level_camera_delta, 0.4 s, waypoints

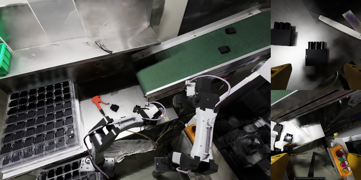R 295 667 393, 1 87 50, 100 -2 2, 94. L 103 909 402, 13 87 48, 97 -1 -26, 84. Camera 983, 2 82 57, 100 -2 0

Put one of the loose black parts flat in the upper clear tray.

L502541512498499503499
